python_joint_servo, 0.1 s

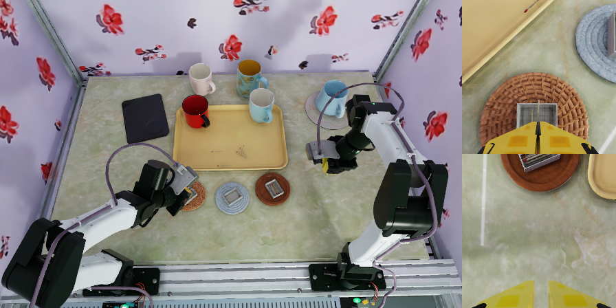R joints -4 95 74 -72 -19 -101, 283 -270 119, -4 32 -95, 99 11 -1, 9. L joints -26 71 23 -2 13 17, 246 140 46, 45 -48 -75, -74 -67 -2, 0. Camera -158 16 955, 51 -1 -86, -2 -100 0
right.servo_j([-0.062, 1.663, 1.284, -1.255, -0.325, -1.757])
right.gripper.move(0.009)
left.servo_j([-0.460, 1.241, 0.407, -0.041, 0.228, 0.298])
left.gripper.move(0.000)

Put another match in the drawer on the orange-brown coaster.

right.servo_j([-0.053, 1.667, 1.285, -1.250, -0.325, -1.748])
left.servo_j([-0.462, 1.246, 0.403, -0.042, 0.231, 0.299])
